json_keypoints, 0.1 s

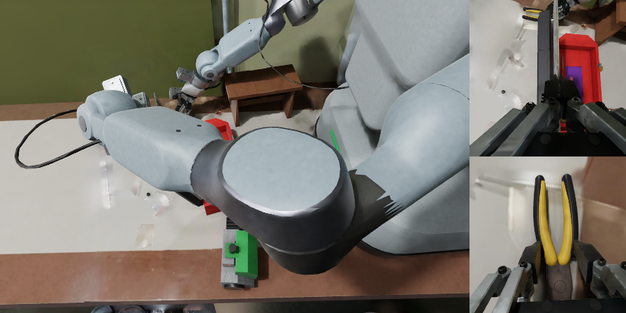R 579 -367 12, 56 8 -82, 15 -99 0, 39. L 548 -48 318, -5 -56 -83, -96 -20 20, 2. Camera 379 439 911, -3 -54 -84, -100 8 -1
{"right": {"points": [511.3, -376.8, 110.7, 574.2, -337.6, 11.9, 582.9, -395.7, 11.9]}, "left": {"points": [554.0, 19.5, 417.4, 537.0, -50.0, 320.5, 558.3, -45.7, 316.1]}}

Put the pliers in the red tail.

{"right": {"points": [511.1, -377.0, 110.4, 577.0, -356.9, 11.6, 579.9, -376.7, 11.6]}, "left": {"points": [561.0, 20.3, 407.3, 543.1, -48.6, 310.1, 562.3, -44.7, 305.9]}}
